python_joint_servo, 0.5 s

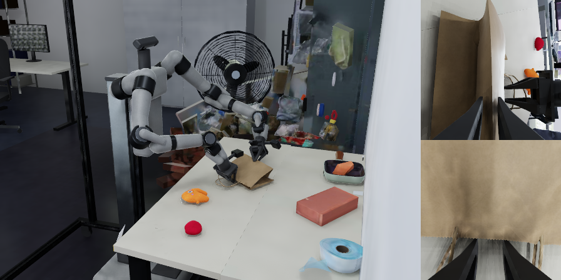R joints -20 39 -44 -112 12 54 -29, 435 -54 20, 21 44 -87, 88 -47 -2, 24. L joints -38 23 -31 -58 54 59 -50, 515 67 77, 6 -87 -49, -29 -48 83, 15. Camera 921 -1652 822, -32 88 -34, 94 35 0
right.servo_j([-0.349, 0.688, -0.765, -1.955, 0.217, 0.941, -0.499])
right.gripper.move(0.024)
left.servo_j([-0.659, 0.394, -0.549, -1.016, 0.938, 1.023, -0.866])
left.gripper.move(0.015)

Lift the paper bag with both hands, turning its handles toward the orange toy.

right.servo_j([-0.348, 0.691, -0.760, -1.957, 0.212, 0.944, -0.480])
left.servo_j([-0.653, 0.401, -0.552, -1.016, 0.937, 1.025, -0.845])
left.gripper.move(0.000)
